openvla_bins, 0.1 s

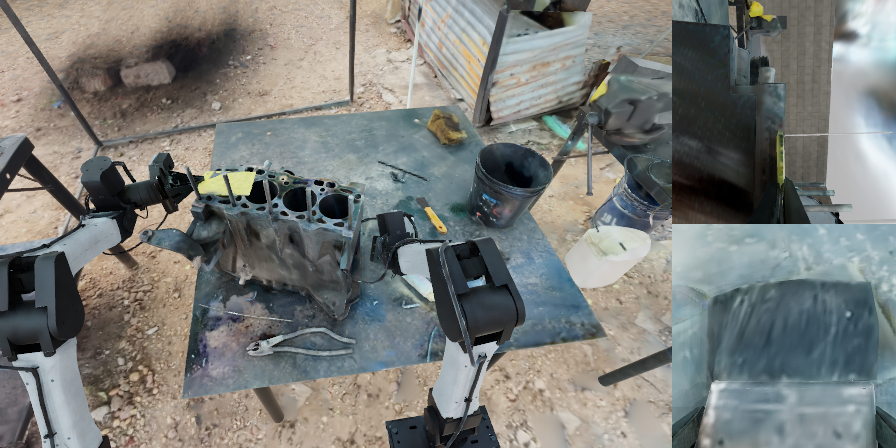R 159 71 949, 14 0 99, 98 15 -14, 75. L -314 -99 804, 93 -28 23, -1 -65 -76, 2. Camera 799, 0 -64 -77

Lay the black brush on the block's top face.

128 129 128 126 128 128 181 128 128 128 128 128 128 0
